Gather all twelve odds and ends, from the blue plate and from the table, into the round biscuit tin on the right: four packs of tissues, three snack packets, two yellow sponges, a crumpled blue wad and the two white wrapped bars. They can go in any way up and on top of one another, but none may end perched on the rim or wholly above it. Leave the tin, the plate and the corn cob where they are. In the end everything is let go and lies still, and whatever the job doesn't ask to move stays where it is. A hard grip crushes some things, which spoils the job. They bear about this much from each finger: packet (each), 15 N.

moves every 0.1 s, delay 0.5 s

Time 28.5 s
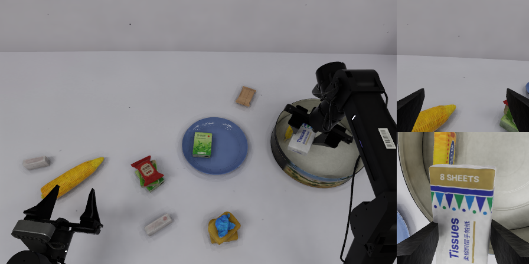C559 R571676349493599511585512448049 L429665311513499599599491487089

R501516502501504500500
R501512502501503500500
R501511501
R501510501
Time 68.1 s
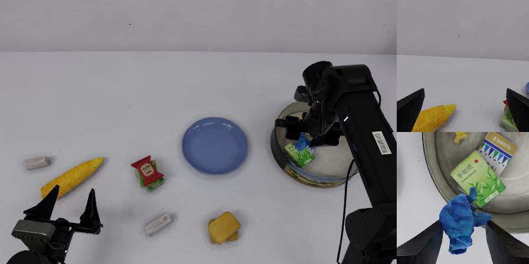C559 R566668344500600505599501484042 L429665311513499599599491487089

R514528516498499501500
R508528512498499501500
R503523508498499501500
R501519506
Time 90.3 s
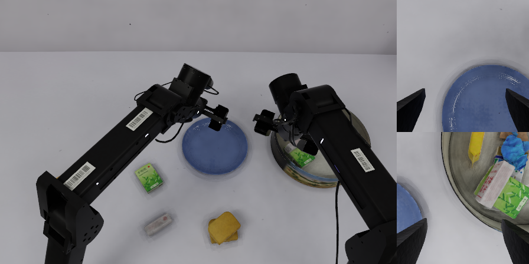C559 R550671346510595528592502460075 L499666369529579554588501452087

R464506492500487500500 L464499511496493502500
R463506492500487500500 L463504511495494502500
R463505492500487500500 L463503511496494502500
R462504493501487501500 L463502511496494503500
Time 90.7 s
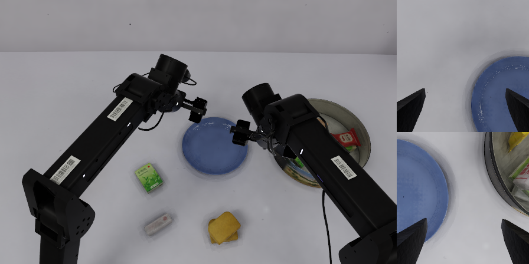C559 R536672342505595531597502477075 L485666373523583552592500460087

R462504492501487501500 L465502511496494503500
R463504492500487500500 L466503510496494503500
R462504492500487500500 L474503507497496502500
R463505492500487500500 L483502505498498502500
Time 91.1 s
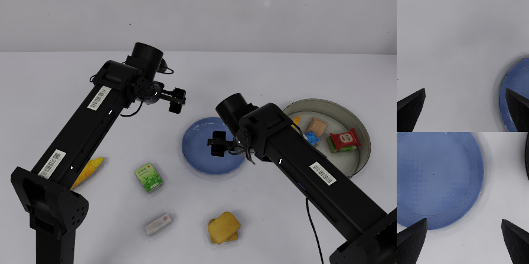C559 R522674338501595531600501494075 L470665376517586548595499469087

R463505491500487500500 L489502505
R463504492501487500500 L494502504
R462504491500486500500 L496502503
R463505492500487500500 L499501503
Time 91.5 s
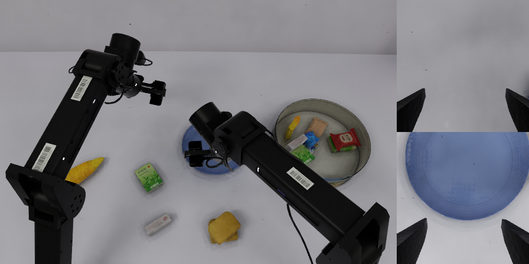C559 R508676335495595532599501511075 L457665379511589544597499477087

R464505491500487500500 L500501503
R465505490500487500500 L500500503
R467505491500488500500 L500501503
R478504494499491500500 L500501503
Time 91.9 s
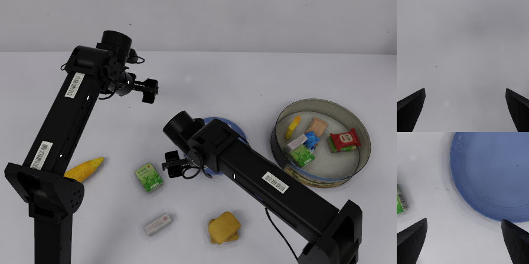C559 R494678332490594531596501528075 L455665380511590543597500477087

R483504495499493499500 L499500502
R484503496499494499500 L499500501
R483504495500495500500 L500501501
R486504494499495500500
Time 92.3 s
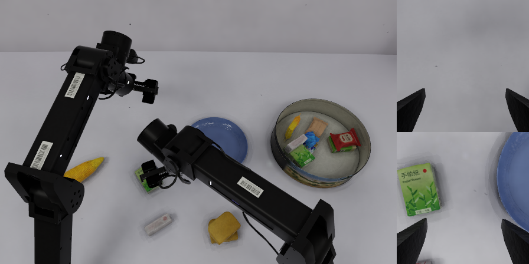C559 R480679328485594530590501543075 L455665380511590543597500477087

R489502497499496500500
R491502497499497500500
R492503496
R492503497499498500500
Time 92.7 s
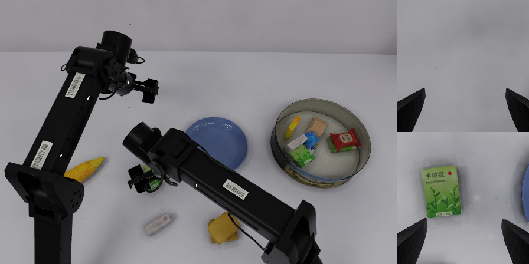C559 R474680326484594529587500550075 L455665380511589544597500476087

R493503498499498500500
R493503498499498499500
R495503497
R498503497
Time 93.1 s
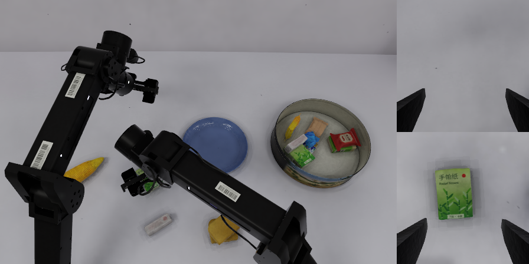C559 R470680326482594528585500553075 L455665380511589544597500476087

R500502499
R500502500
R499502500
R499502500
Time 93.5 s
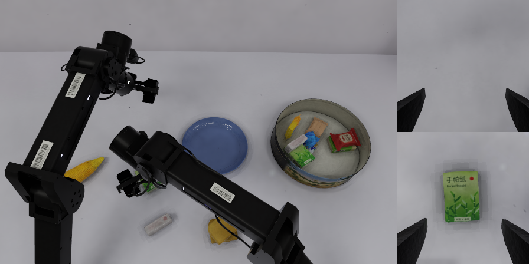C559 R468681325482594528584500554075 L455666380511589544597500476087

hold
hold
hold
hold
R498510503500499501500
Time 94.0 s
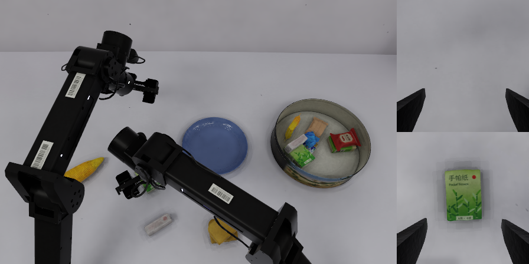C559 R468681325483595527584500554075 L455666380511589544597500476087

R496519506500498500500
R494526510501497501500
R493529512501496501500
R493527511
R493523510
R495517507
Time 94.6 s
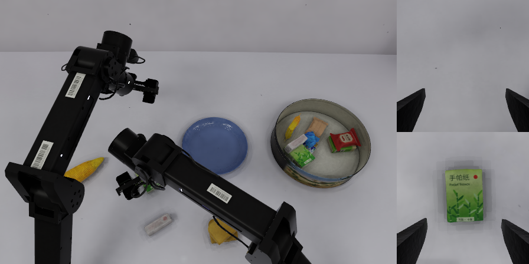C559 R467685325483595526583500556075 L455666380511589544597500476087

R496513505
R498506503500500501495
R499503502500500501495
R500501501500500500490
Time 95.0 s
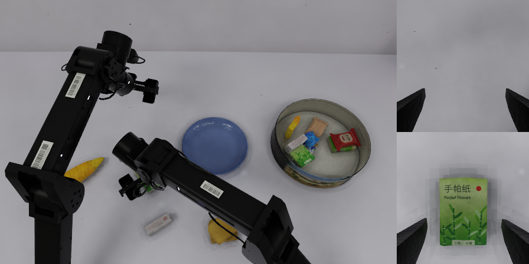C559 R465695329481595526581500558075 L455666380511589544597500476087

R500500501500500500490
R500500500500500500490
R500501500500500500490
R500500501500500500490
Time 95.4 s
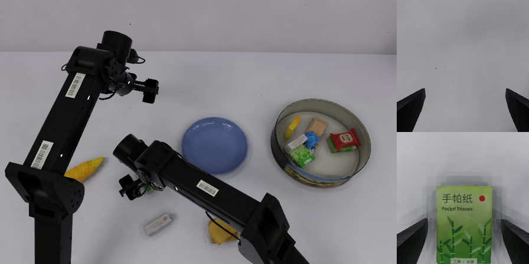C559 R464698330481595526581500559071 L455666380511589544597500476087

R500500501500500500490
R500500500500500500490
R500500500500500500490
R500500500500500500492
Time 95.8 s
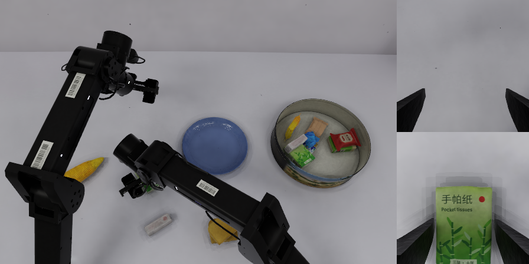C559 R464698330481595526581500559056 L455666380511589544597500476087

R500500500500500500493
R500500500500500500495
R500500500500500500495
R502493498500500500505
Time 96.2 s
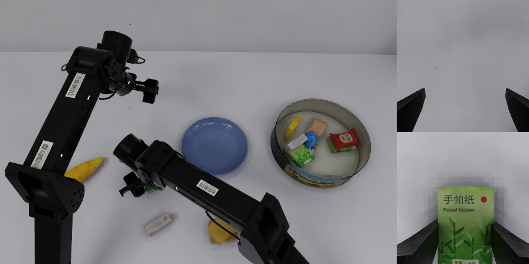C559 R464698330481595526581500559046 L455666380511589544597500476087

R504485496
R506474492
R506464491
R505463490
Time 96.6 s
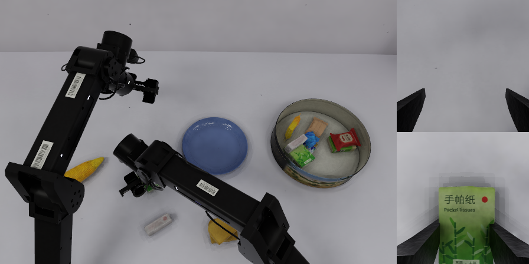C559 R464698330481595526581500559046 L455666380511589544597500476087

R506466489
R505477491
R504486495
R502493498
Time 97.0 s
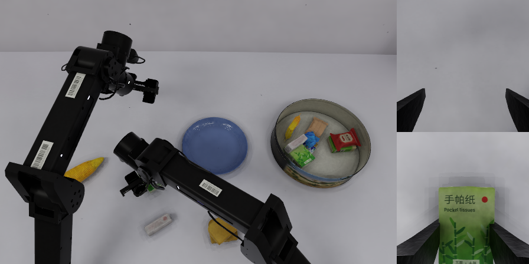C559 R466691328481595526581500559046 L455666380511589544597500476087

R501495498
R500496499
R500496499
R500496499
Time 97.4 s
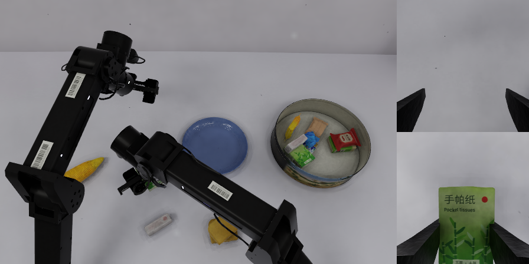C559 R468683326481595525581501559046 L455666380511589544597500476087

R500496499
R500497500
hold
hold
hold
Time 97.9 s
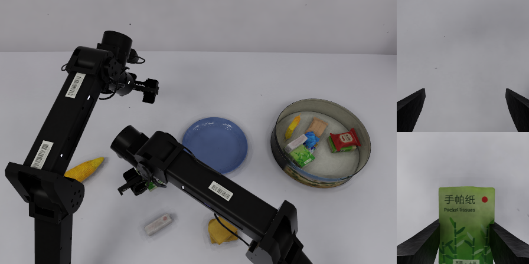C559 R468682325481595525581501559046 L455666380511589544597500476087

hold
R507492503501502500500
R515485506501504500500
R525482510500506500500
R532485514500508500500
R535491514499509499500
R535494514500509500500
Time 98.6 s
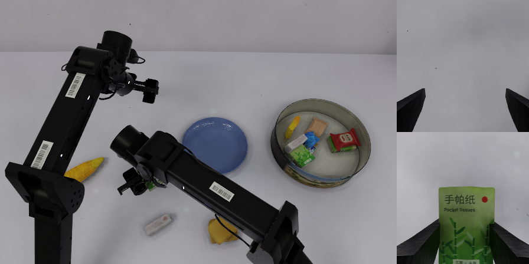C559 R468681325481595526581500558046 L455666380511589544597500476087

R535496514500508500500
R534497515501508500500
R534498516501508500500
R534499515500508500500
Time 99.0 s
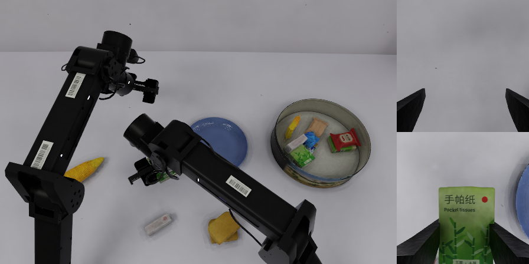C559 R479675330483595528586500550046 L455666380511589544597500476087

R534499516500509501500
R534500515500508501500
R534500514500508501500
R533500514500508501500
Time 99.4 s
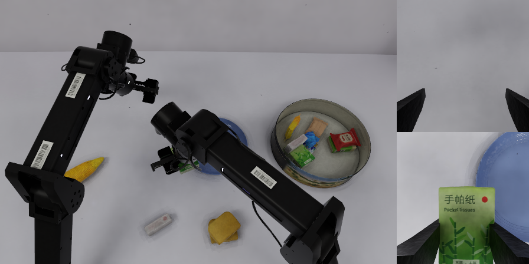C559 R493673335487595530591500541046 L455666380511589544597500476087

R533500514501508501500
R533500514500507501500
R534500514500507501500
R534500514500507501500
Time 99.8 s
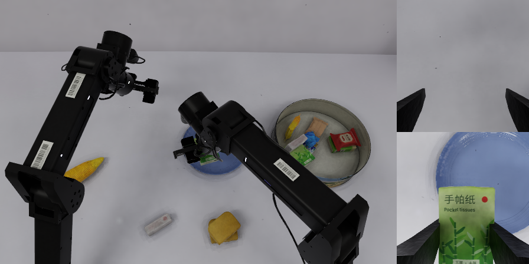C559 R506673341491595531596500529046 L455666380511589544597500476087

R533500514500507500500
R532500514500507501500
R533500513500507501500
R534500513500507501500
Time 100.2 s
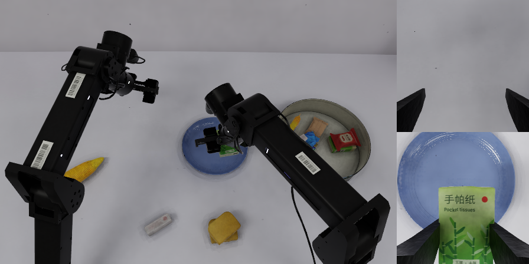C559 R520673347494595532598500518046 L455666380511589544597500476087

R534500513500507500500
R534500514500507501500
R533500514500507501500
R533502514500507501500
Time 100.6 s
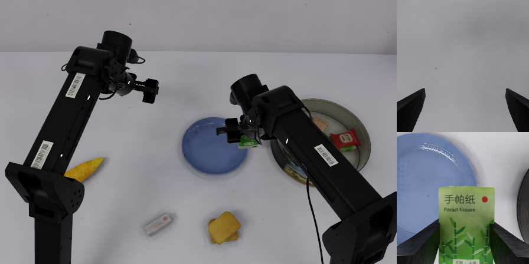C559 R533673352498595532600500507046 L455666380511589544597500476087

R533502513500507500500
R533501514500507500500
R534501514499507500500
R534502513499507501500
